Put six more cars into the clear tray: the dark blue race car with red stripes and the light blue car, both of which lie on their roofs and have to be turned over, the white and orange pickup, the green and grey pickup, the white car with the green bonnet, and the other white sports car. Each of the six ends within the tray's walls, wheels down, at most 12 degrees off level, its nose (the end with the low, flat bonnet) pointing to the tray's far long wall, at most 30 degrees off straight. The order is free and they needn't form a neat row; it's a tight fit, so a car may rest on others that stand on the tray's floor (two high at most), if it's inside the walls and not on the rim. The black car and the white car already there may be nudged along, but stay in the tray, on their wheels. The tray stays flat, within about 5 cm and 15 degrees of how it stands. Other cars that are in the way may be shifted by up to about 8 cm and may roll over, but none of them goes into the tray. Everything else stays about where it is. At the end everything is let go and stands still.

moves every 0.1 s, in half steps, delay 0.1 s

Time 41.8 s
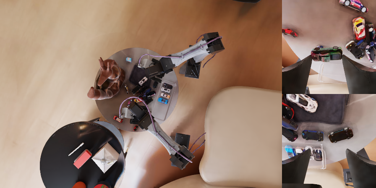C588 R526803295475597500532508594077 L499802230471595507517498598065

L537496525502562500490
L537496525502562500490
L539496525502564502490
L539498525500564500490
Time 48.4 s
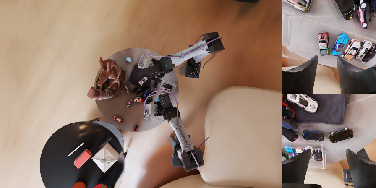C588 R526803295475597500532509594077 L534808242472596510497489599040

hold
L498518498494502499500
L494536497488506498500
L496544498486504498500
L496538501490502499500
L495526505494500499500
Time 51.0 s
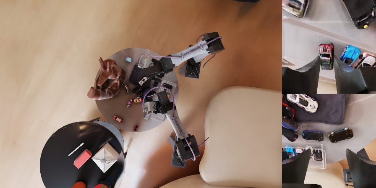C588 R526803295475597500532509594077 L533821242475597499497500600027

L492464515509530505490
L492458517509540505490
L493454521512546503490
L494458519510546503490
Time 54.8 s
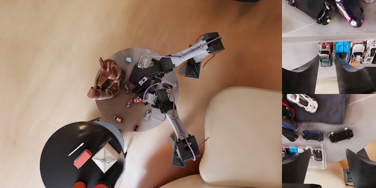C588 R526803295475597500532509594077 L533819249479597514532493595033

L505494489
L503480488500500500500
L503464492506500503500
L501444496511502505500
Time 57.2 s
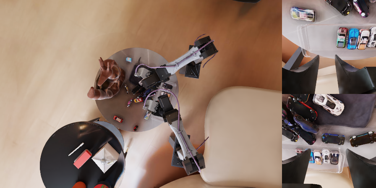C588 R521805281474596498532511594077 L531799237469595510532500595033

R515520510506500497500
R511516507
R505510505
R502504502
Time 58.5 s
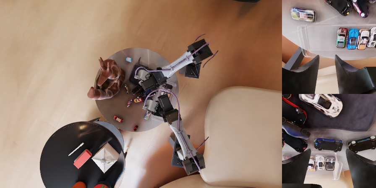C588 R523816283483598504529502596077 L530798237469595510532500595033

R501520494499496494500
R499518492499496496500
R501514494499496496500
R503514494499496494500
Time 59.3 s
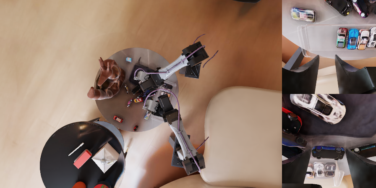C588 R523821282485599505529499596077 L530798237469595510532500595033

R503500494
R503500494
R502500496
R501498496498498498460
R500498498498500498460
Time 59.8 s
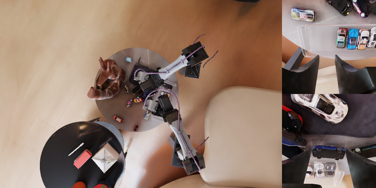C588 R524821282486599504528500596071 L530798237469595510532500595033

R498498500500500500460
R498498500500500500460
R498498500500502500460
R500486500 L501496496514502502520
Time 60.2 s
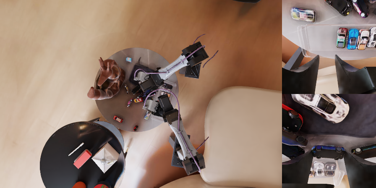C588 R524821282487599504527500596064 L530798237469595510532500595033

R500474502498502504490 L501492494528506505520
R496452499495502509490 L501480490537508509512
R490432497490500517490 L502472484537510509500
R481406490485502520490 L502478488533510506500
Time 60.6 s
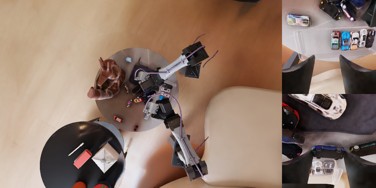C588 R525819283488599504527500596064 L529793239463588530534482592053

R474394485484502518490 L503486488528510505500
R467388478482502516490 L505494489522510503500
R464412479484502516490 L509504489512508502500
R470414480474506513490 L507498491520510503500
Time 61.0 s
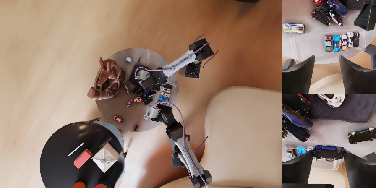C588 R524806280484599498527506596064 L528788239460580545538469587053

R482414484467508504490 L503490494530510506500
R485406478458510501490 L503478494537512509500
R482402469450510500490 L505474495539514509500
R486402466446508499490 L509480495537516509500
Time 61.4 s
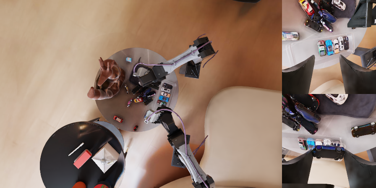C588 R523799280488598487532516593064 L526782240457567561542455579053

R490402465444508497490 L508486497535516506500
R493400463442508495490 L510486499535516506500
R493396463442508497490 L512486500537516507500
R493400463442510495490 L512486500537518507500
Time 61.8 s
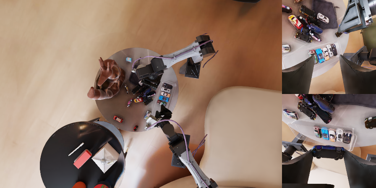C588 R523790276494593465539535585064 L524774241454545577549441564053

R495406463443510491490 L514486500537518507500
R495396463440510494490 L514488500538518505500
R493388463440510498490 L516488500538518503500
R500394466440512494490 L516494502536518501500
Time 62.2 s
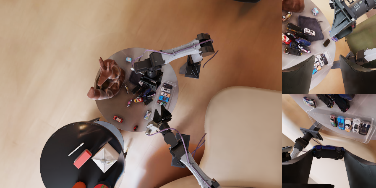C588 R522780272499580440548553570064 L523765242455515588560432542053

R506400469443512491490 L516502504534518498500
R508400471441512489490 L514502504534518498500
R507404473441512487490 L512502502535516496500
R511406475442512483490 L512506502533516496500
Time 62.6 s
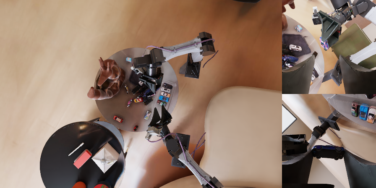C588 R521770268497565424554565553064 L522756243460489591569431522053

R515404476442510481490 L512504502531516496500
R517402478442510479490 L506494515527516495500
R519402480442510477490 L501482526523514497500
R520416486453508474490 L501492526513510496500
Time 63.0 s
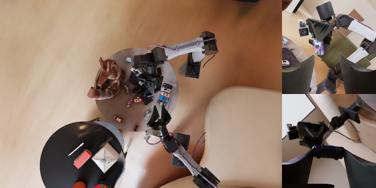C588 R519759262493538408558577528064 L521751245466467588572431502053

R523434493466504469490 L501490520506506497500
R521452495473502470490 L508488515504504499500
R517460496477502477490 L506488513
R517462496478502479490 L502492512
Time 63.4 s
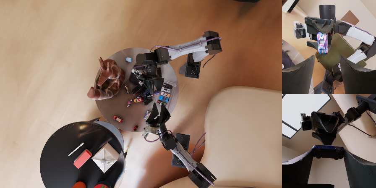C588 R518753261492524403565575513064 L522750248469466589572430498053

R518464498482500480490 L498494512
R520472501488498482490 L499498508
R520478501492498487490 L499498504
R520480501495498495490
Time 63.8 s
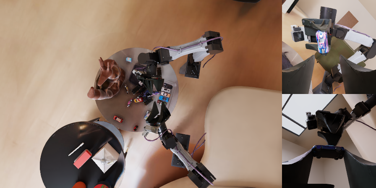C588 R518751261492519402570571508064 L521749249469465588572430498053

R520480501
R520480501
R518484500
R510492499
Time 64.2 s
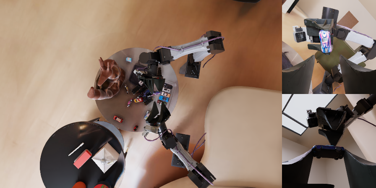C588 R519749261492517402571570507064 L521749249468465588572430498053

R504500499
hold
hold
hold
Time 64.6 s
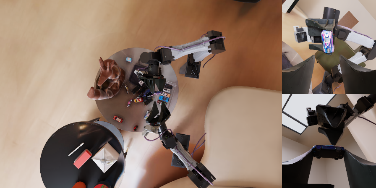C588 R520748261493517402571570507064 L521749249468465588571430498053

hold
L497490526505506491500
L494482550510512481500
L491486557506508483500
L491494551502502488500
L491494537
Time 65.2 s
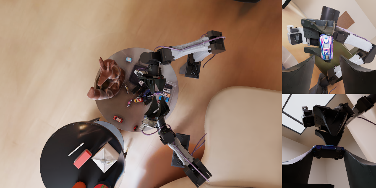C588 R520748261493517402571570507064 L521747257471465589567426493053

L490496531
L491498521500498498500
L494500515501500496500
L495502507500500498495
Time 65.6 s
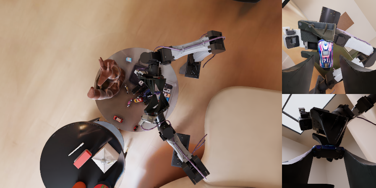C588 R520748261493517402571570507064 L520746262470465589565425493053

L498502502500500498495
hold
hold
hold
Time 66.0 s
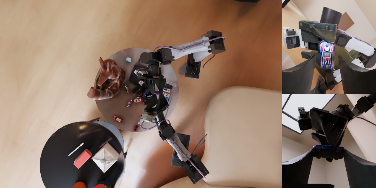C588 R520748261493517402571570507064 L519746263470466589565424493048

hold
L500500500500500498460
L500500500500500500460
L500500500500500500469
L500502500500500500473
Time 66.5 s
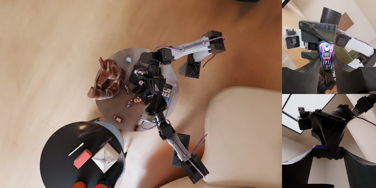C588 R520748261493517402571570507064 L519746263469465589564424493027

L500500500500500500473
L500502500500500500473
R500500500500500500515
R500500500500500500515
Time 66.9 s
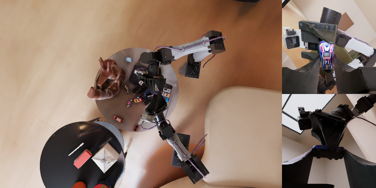C588 R520748261493517402571570507065 L519746263469465589565424493027

R500500500500500500513
hold
hold
hold
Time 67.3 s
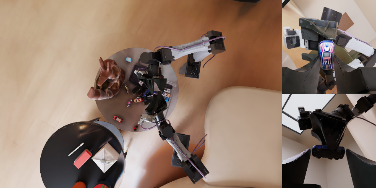C588 R520748261493517402571570507078 L519746263469466589564424493027

R492488513499502504500 L500510486498500500490
R485478526499504508500 L499520474496498499490
R480478548499504506500 L506520456
R472474565499502506500 L512516439498500502490
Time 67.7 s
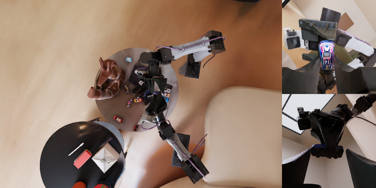C588 R521749262493518402573568508078 L519748262469466589564424493027

R477480568502494516468 L516510452488500498490
R488488561506484529468 L522520472472500495490
R492502543511474554482 L523536479461500493490
R490516531514470578500 L519536476460498501490
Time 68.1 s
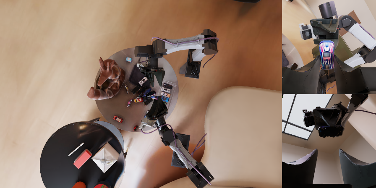C588 R520748271500524403583554513047 L520753256465480591558419504027

R489534525519468585500 L515530476459498505490
R493546523527468576500 L513522479459498507490
R493552523530470566500 L510516481461498507490
R493556521533470559500 L508514481463498507490
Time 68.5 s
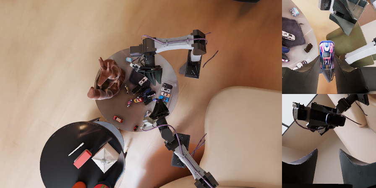C588 R520753274507533406560574530046 L523764252464511593550419529027

R493556521534470553500 L502524482461496505490
R491556521534472549500 L500530484459496505490
R496548518534472547500 L498530486459494505490
R498540516535472545500 L498532484457494503490
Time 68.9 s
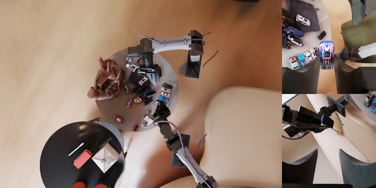C588 R520761277510549413535580549046 L526773249465536586546426550027

R502548518537472541500 L496538481455494502490
R505558521538470537500 L494538481456494500490
R505558523538472537500 L494538481454494500490
R507556523538472537500 L496538481454494500490
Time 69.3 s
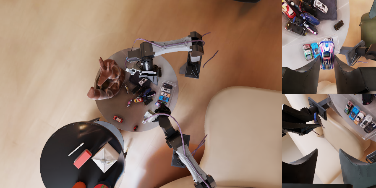C588 R521770278512564424511575565046 L528782246466560572541440569027

R507552523538472537500 L496538481454494500490
R505546525538472537500 L495540479454494500490
R493550525538474535500 L495540479454494498490
R480558528540474531500 L495542477454494498490
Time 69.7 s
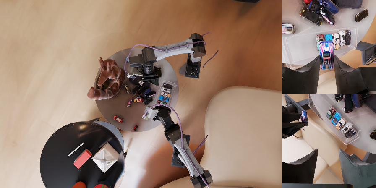C588 R521779279509579440484561578046 L529792241469582548536463586027

R461548525538476533500 L497542479454494496490
R451538524536478535500 L496540481458494497490
R455526521527484526500 L496526487470494500490
R461526521525486523500 L495522491480494501490
